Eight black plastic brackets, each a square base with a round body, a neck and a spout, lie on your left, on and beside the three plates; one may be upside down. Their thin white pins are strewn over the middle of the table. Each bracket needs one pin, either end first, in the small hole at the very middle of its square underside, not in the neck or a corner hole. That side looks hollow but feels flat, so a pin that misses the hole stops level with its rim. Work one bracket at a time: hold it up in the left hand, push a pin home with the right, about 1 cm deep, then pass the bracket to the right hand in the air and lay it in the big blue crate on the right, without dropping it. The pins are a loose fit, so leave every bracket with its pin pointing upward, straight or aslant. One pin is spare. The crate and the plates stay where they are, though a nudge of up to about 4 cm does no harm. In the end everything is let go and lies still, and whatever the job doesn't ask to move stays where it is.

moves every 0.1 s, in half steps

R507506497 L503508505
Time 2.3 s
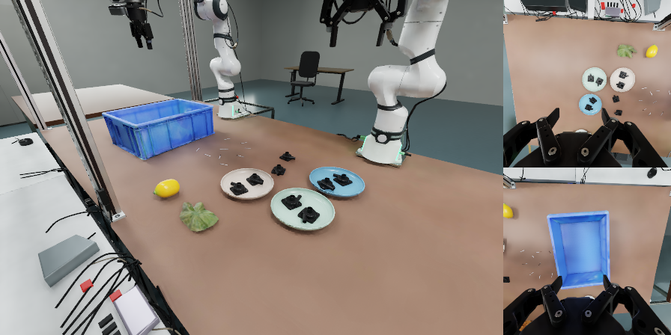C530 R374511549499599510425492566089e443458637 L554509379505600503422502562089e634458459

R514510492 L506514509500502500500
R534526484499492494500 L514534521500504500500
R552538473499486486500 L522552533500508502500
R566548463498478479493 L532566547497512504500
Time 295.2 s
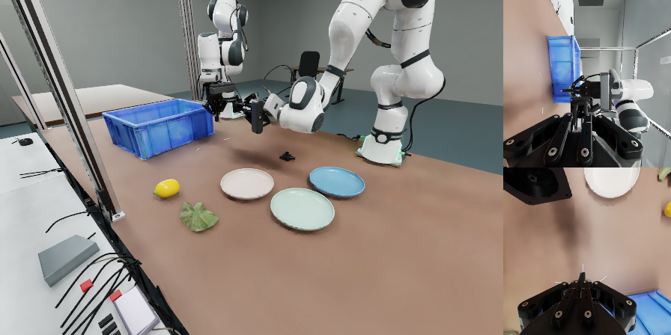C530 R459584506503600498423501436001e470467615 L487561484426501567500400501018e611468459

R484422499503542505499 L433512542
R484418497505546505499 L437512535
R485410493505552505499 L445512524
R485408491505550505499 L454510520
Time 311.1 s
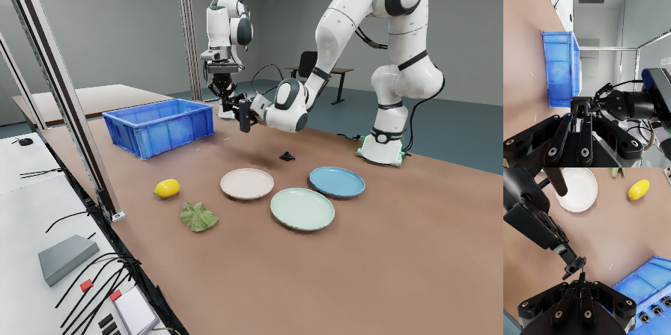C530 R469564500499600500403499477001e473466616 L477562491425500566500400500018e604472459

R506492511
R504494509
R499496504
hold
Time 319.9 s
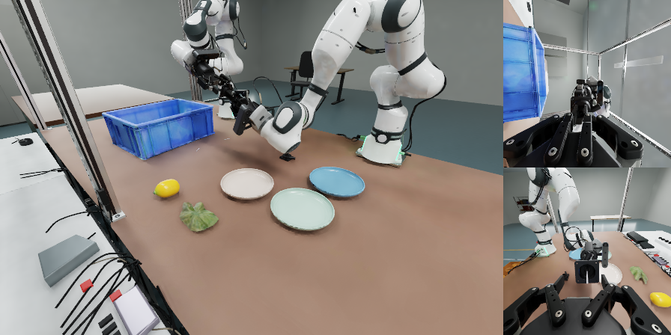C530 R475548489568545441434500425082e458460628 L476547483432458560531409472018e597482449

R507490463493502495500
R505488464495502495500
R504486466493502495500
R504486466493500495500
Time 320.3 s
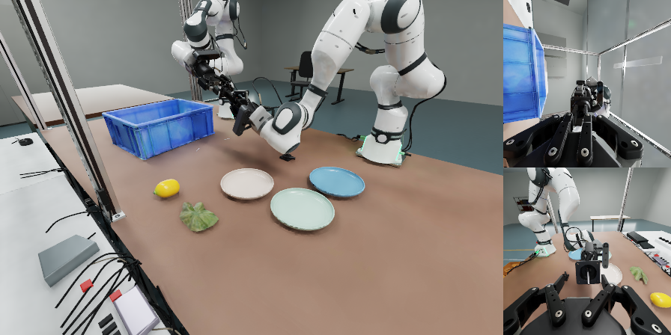C530 R475549489568544441434500425082e458460627 L476547483432457560532409471018e597483448

R502486466495500495500
R502490470497500495460
R500496478496500497460
R498500487498500498460
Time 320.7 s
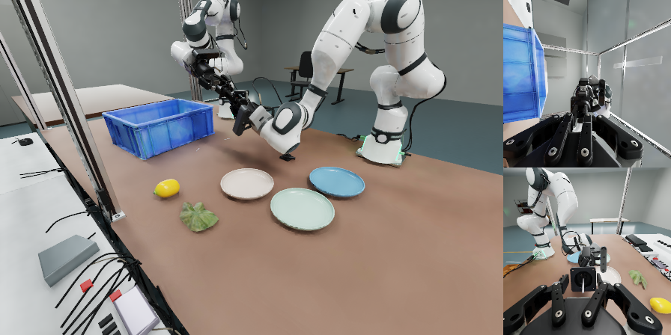C530 R476547485568542440434500425059e459461624 L476547483432457560532410471018e597483448

R498500498500500500460
R500498502500500500460
R499498504500500500460 L501498504
R499498504500500500460 L501498504
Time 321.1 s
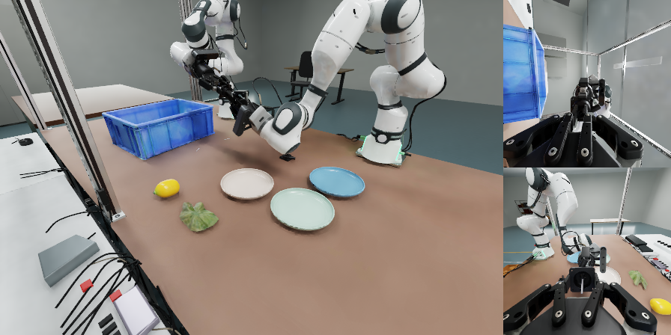C530 R475547484568541440434500425054e459461624 L476548482432457559532410471018e597483448

R499498504 L501498504
R499498504 L501498504
R499498504 L501498504
R499498504 L501498504
R499498504 L501498504
R499498504 L501498504
R499498504 L501498504
R499498504 L501498504
R499498504 L501498504
R499498504 L501498504
R499498504 L501498504
R499498504 L503498505
R499498504 L504498503498500500523
L502498502498500500523
L502500502498500500523
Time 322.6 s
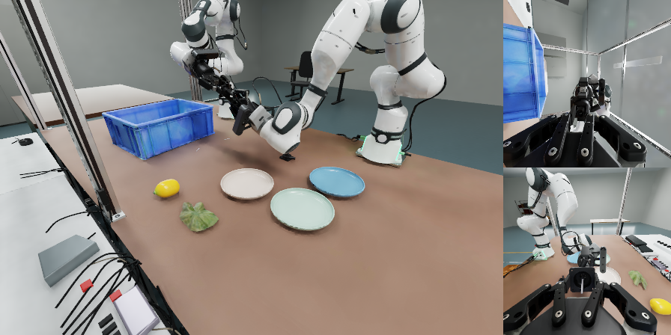C530 R475547484568541440434500425054e459461624 L476547483432457560532410471032e597483448

L502502498498500500514
R504502503 L503504494
R504502501 L503506493
R504502501 L503506493
R504502501 L503506493
R504502501 L503506493
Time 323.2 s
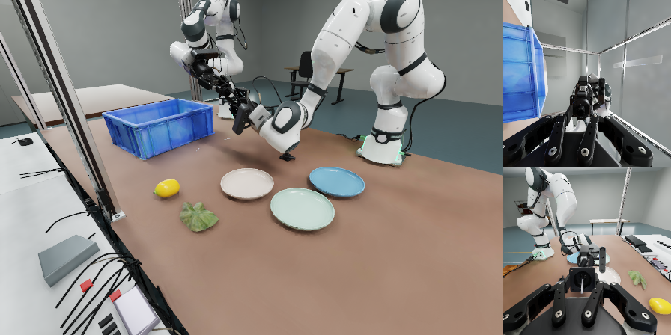C530 R475547484568541440434500425054e459461624 L476547483432457560532410472040e597482449

R504502501 L503506494
L503504496
L502504498
hold
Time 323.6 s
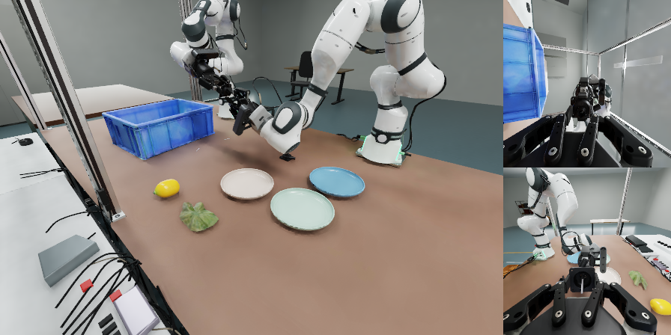C530 R476547484569541440434500425054e459461624 L476547483432458560532409472040e597482449

hold
R492504509 L507504493
R485504515 L514508488
R467506537505500505490 L531520473
R449506554508500510490 L546530460498504500500
R436502569512502514490 L547532458491508494500
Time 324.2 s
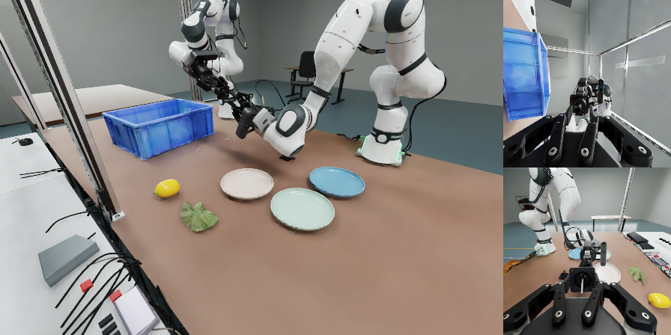C530 R472550489567546442435499424054e458460626 L480551479431460561530408474040e598482447

R431498577515504517490 L542528461485514491500
R430496581517504517490 L534522470482518488500
R452492560510504510490 L519508485488514490500
R453494558510504510490 L512508488486516485500
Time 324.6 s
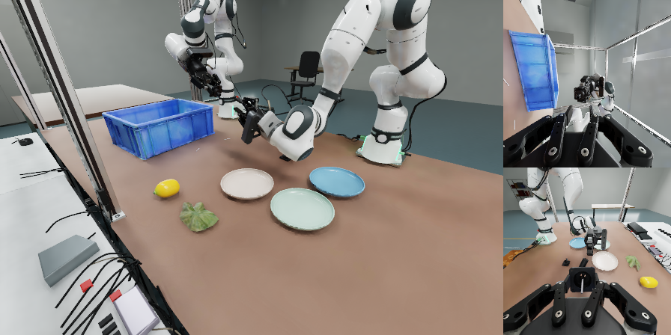C530 R463550499563556446436498424054e453457635 L486555474433469568525405481040e600481445

R447502563514504513490 L510514488485518483500
R438508570517504517490 L511522484481520480500
R449500556514504513490 L505516483487516483500
R449498558512504512490 L502518480485516481500
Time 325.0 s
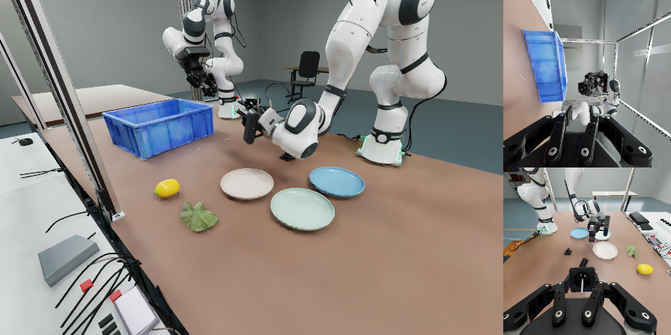C530 R456552507558565450436498423054e451456641 L489558471436479574518402488040e603479446

R444500563514504513490 L503522482486518479500
R436504571515504515490 L504528480482520476500
R449500556512506510490 L499520486487516481500
R449498558512506512490 L499522486485516481500
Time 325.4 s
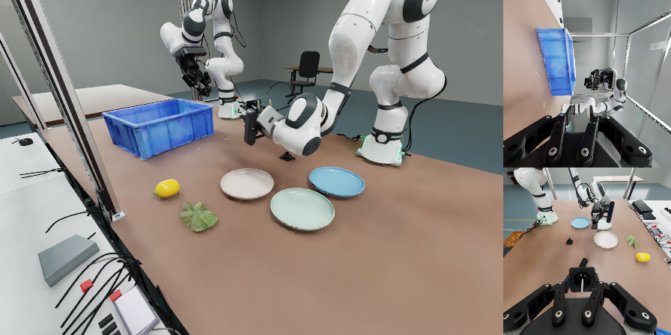C530 R447553517552573456437498423054e448456649 L491562468441492580508400497040e604478446

R446500561514504515490 L502528488486516479500
R438502570515504517490 L506534487482518474500
R453498554512504512490 L502524490488514479500
R454498559512504512490 L505524493486514477500
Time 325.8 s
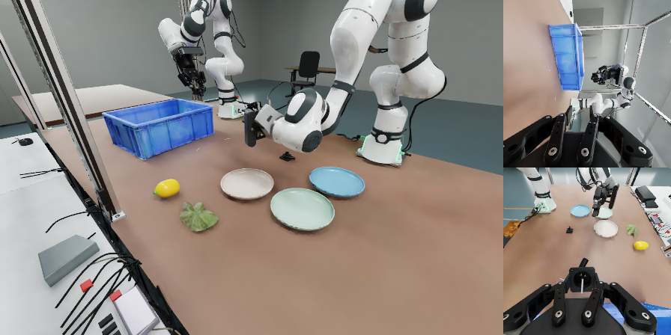C530 R438555525544581461437497423054e446455655 L494566465446504584500400505040e605477446

R453500565516504513490 L513528498484514475500
R445502575517504515490 L518532499481516472500
R458498561514504511490 L512524502486512477500
R456498563514504511490 L515522505486510475500
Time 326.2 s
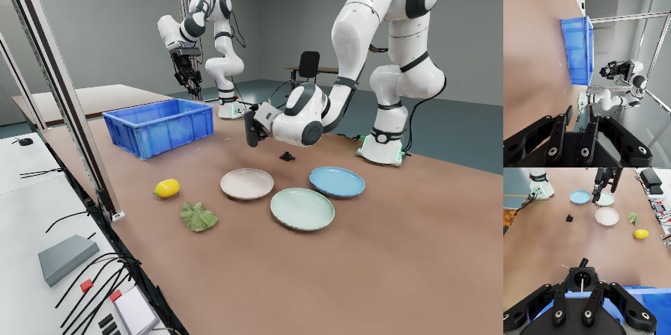C530 R430556534537587467437497423054e446456661 L497570464452517586490401514040e606475448

R453500568516502513490 L521524508485510473500
R445502577519502516490 L528530511483512470500
R458500561516504511490 L522522510486508475500
R458500563516504511490 L526520515486506475500
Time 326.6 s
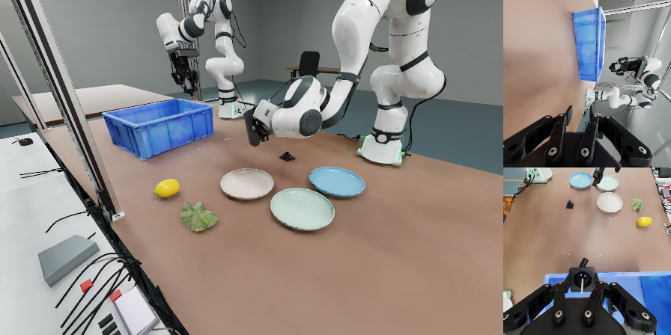C530 R423558543529592474438498422054e447456665 L501574464458529586481404522040e607474450

R453504567516504513490 L533522518485506473500
R445506577519504518490 L541526522481506470500
R458504563516504513490 L533518520484504475500
R458512563516504513490 L534516523484502475500
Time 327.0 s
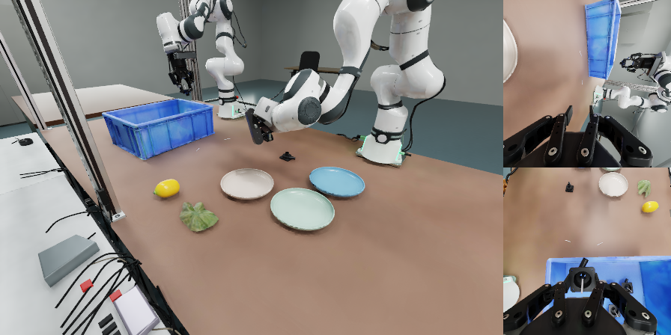C530 R415559552521596481438498421054e448456668 L506577466464540584472409531040e609471453

R455520565517504515490 L538518523483500472500
R448532572519504518490 L544522525479500470500
R463524558516504513490 L536516523484500475500
R468536553516504513490 L536514525482498476500
